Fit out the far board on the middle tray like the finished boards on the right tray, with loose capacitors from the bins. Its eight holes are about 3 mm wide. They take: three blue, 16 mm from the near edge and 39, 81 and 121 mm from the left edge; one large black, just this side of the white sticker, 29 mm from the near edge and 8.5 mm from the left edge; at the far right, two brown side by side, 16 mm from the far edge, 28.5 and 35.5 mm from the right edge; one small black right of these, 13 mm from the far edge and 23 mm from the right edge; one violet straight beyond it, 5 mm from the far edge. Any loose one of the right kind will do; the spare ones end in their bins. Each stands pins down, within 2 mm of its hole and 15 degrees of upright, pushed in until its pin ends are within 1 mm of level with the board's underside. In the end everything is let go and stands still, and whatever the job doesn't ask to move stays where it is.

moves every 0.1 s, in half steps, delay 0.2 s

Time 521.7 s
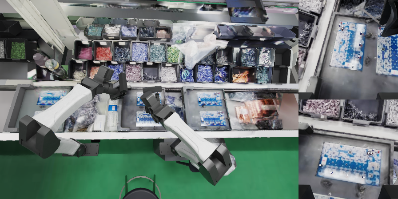C572 R517688301491580559599499517031 L474685313565575512518500402024

done
